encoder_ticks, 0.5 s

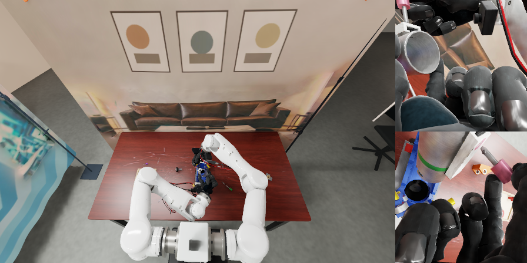R joints -14 -71 18 -65 8 25 71, 436 31 306, -86 43 -26, -33 -10 94, 10, tips -46 -144 166, -20 -158 155, -30 -151 102, -14 -149 95, -2 -130 70. L joints 12 -76 29 -124 113 -13 -82, 394 -36 297, 87 47 -15, 48 -87 8, 42, tips -33 126 204, -16 173 194, -1 133 118, 2 131 100, 14 126 83. Camera -71 -30 1282, 63 4 -77, 4 -100 -2
1893,1236,2258,1303,2142,2336,2852,10,-46,-144,166,-20,-158,155,-30,-151,102,-14,-149,95,-2,-130,70,2187,1188,2382,640,3332,1905,1120,42,-33,126,204,-16,173,194,-1,133,118,2,131,100,14,126,83

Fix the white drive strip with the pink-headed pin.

1887,1248,2262,1288,2144,2336,2846,2,-46,-144,166,-21,-159,155,-30,-151,102,-14,-149,95,-3,-130,70,2187,1188,2382,640,3332,1905,1120,28,-33,126,204,-16,173,194,-1,133,118,2,131,100,14,126,83
